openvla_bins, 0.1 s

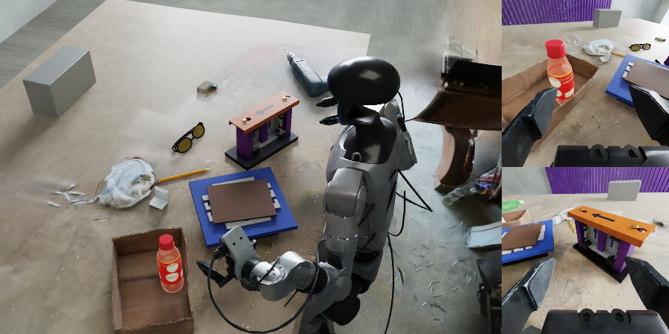R 200 -154 1511, -97 20 16, 0 -61 79, 82. L -78 181 1147, -69 -26 67, 69 -51 52, 82. Camera 1047, 0 -75 -66

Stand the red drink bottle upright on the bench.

128 128 128 128 128 128 255 121 134 131 126 128 126 255
